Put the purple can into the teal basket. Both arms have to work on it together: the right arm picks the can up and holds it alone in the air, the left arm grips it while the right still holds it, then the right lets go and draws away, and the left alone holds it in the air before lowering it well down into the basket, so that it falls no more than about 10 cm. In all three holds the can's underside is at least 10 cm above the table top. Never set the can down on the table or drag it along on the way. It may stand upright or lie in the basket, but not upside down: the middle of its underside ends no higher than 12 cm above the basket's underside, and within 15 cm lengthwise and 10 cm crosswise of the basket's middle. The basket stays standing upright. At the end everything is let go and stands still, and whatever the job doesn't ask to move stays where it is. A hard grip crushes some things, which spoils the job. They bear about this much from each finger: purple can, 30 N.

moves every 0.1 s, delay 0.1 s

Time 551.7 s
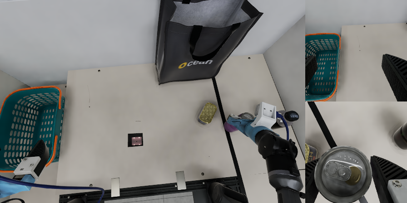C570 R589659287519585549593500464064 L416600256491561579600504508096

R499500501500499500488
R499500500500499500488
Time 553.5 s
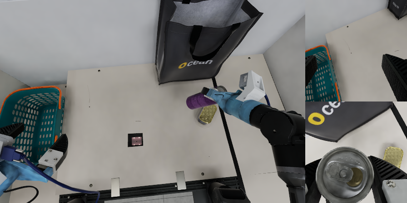C570 R542626302468575558584551480056 L430603267512566574591523465096

R422480500496495528500 L558506528503535512500
R422480496494496528500 L559507526504535512500
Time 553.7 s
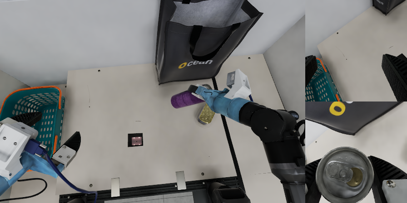C570 R529624303456571555576562481056 L439604271521568571580529448096

R423480490492496527500 L562510523505535511500
R424480486490497527500 L565512521505535511500
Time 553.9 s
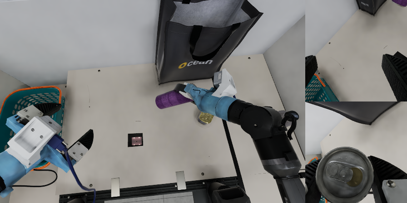C570 R519623301447567551569570480056 L445606275527569567570534437096

R432482484489497525500 L562513517505532509500
R439483483489498523500 L558512515506528507500
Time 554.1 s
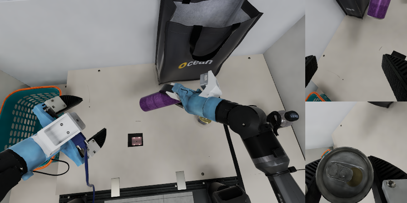C570 R507621299437563546559577476056 L455610279535570562553539425096

R456485487491499517500 L544509511505520504500
R470488490494499512500 L533506508504514502500
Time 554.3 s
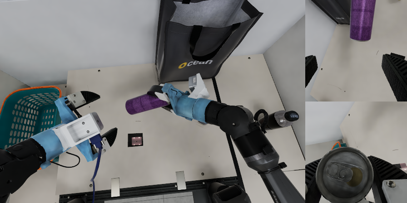C570 R497619296429558541550582472056 L463613281541571557539543419096

R484491495497500507500 L520501505502507500500
R493493499499500504500 L512498503501504499500
